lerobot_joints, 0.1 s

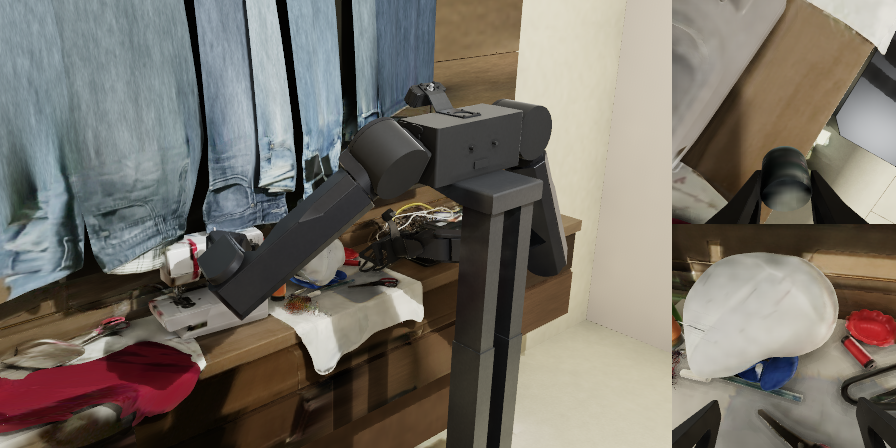R joints 0 26 31 -99 -23 -17 15, 431 -164 121, 91 24 -34, 25 -97 1, 81. L joints 28 -46 -39 84 47 -39 -66, 413 275 111, 15 -24 -96, -87 -50 -1, 28. Camera -986 1161 906, 72 -61 -34, -64 -76 0
{"right_j1.pos": -0.3, "right_j2.pos": 25.5, "right_j3.pos": 31.3, "right_j4.pos": -98.6, "right_j5.pos": -22.7, "right_j6.pos": -17.2, "right_j7.pos": 14.9, "right_grip.pos": 81, "left_j1.pos": 27.5, "left_j2.pos": -45.6, "left_j3.pos": -38.6, "left_j4.pos": 83.7, "left_j5.pos": 46.8, "left_j6.pos": -38.8, "left_j7.pos": -65.8, "left_grip.pos": 28}

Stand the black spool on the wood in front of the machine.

{"right_j1.pos": -0.3, "right_j2.pos": 25.5, "right_j3.pos": 31.3, "right_j4.pos": -98.6, "right_j5.pos": -22.7, "right_j6.pos": -17.2, "right_j7.pos": 14.9, "right_grip.pos": 82, "left_j1.pos": 32.9, "left_j2.pos": -41.4, "left_j3.pos": -44.9, "left_j4.pos": 76.3, "left_j5.pos": 42.7, "left_j6.pos": -44.2, "left_j7.pos": -70.4, "left_grip.pos": 25}
